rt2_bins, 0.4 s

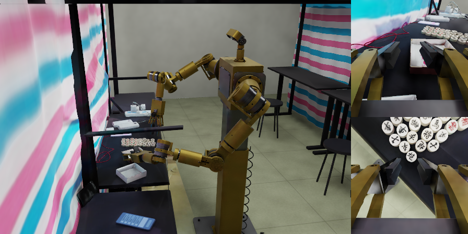R 454 -130 49, 15 18 -97, 75 -67 -1, 33. L 621 164 53, 44 -84 -32, -88 -47 1, 41. Camera 517 1775 860, -10 -93 -34, -99 11 0

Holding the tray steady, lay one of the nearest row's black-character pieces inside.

0 134 129 113 126 126 127 159 131 123 128 132 130 126 143
